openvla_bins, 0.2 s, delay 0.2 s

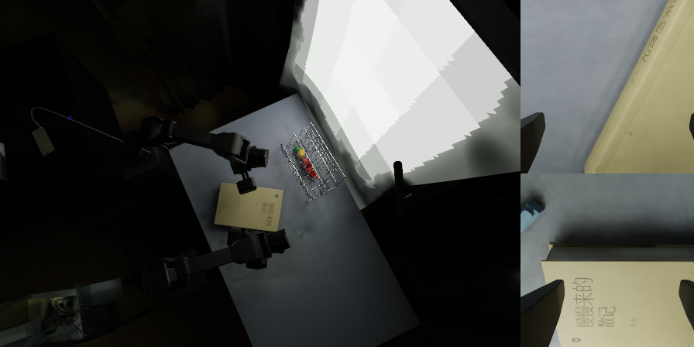R -8 214 1081, 5 -3 100, -99 -12 4, 69. L -62 9 1148, 9 40 91, 30 86 -41, 85. Camera 1193, -1 -27 -96

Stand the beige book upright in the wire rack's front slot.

128 128 128 128 128 128 203 133 129 128 128 148 162 254
